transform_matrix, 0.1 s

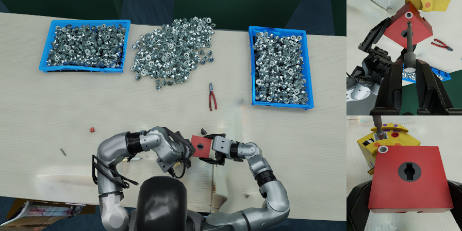R 269 -112 112, 12 86 -50, 99 -14 -1, 72. L 247 -61 210, 29 -39 -87, 79 62 -1, 13. Camera 42 -8 1158, 31 1 -95, 7 -100 1
right matrix: 0.079 0.990 0.118 0.269 0.493 -0.142 0.858 -0.112 0.866 -0.010 -0.499 0.112; gripper: 0.072
left matrix: -0.543 0.787 0.292 0.247 0.685 0.617 -0.388 -0.061 -0.485 -0.011 -0.874 0.210; gripper: 0.013

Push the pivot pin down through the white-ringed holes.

right matrix: 0.080 0.990 0.119 0.269 0.492 -0.143 0.859 -0.112 0.867 -0.010 -0.498 0.111; gripper: 0.031
left matrix: -0.546 0.786 0.290 0.248 0.684 0.618 -0.388 -0.062 -0.484 -0.013 -0.875 0.203; gripper: 0.000
